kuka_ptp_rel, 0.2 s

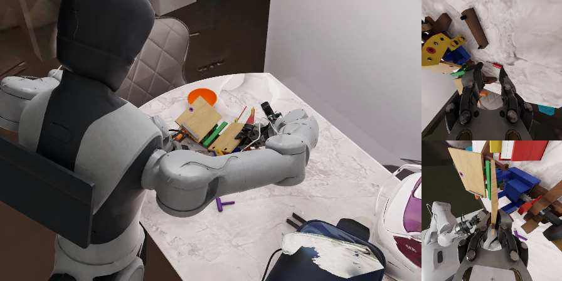R joints -3 -55 -22 -51 65 -18 65, 491 -133 135, -5 83 -55, 5 -55 -84, 8. L joints 27 -67 3 -110 75 -35 -72, 344 -5 82, 44 -16 -88, -67 60 -44, 32. Camera -613 -669 1398, 60 35 -72, 50 -87 0

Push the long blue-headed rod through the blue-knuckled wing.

R: PTP_REL {A1 -0.18, A2 -0.07, A3 0.02, A4 0.16, A5 0.05, A6 -0.12, A7 0.02}
R: GRIP(0.0)
L: PTP_REL {A1 -2.30, A2 4.06, A3 2.57, A4 -2.89, A5 2.37, A6 -5.63, A7 4.64}
L: GRIP(32.3)
